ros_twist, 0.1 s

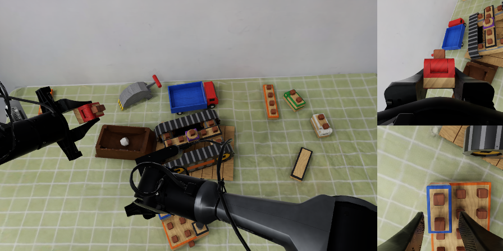R 203 93 95, 20 11 -97, 39 -92 -3, 38. L 344 236 248, 72 -47 -51, -69 -35 -64, 31. Camera 13 -3 711, 54 5 -84, 1 -100 -5

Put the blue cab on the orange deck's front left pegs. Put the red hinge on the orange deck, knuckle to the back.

right_twist: {linear: {x: -0.043, y: -0.095, z: 0.103}, angular: {x: 0.47, y: -0.08, z: 0.01}}
right_gripper: {position: 0.077}
left_twist: {linear: {x: -0.019, y: -0.090, z: -0.005}, angular: {x: 0.00, y: 0.00, z: -0.25}}
left_gripper: {position: 0.017}
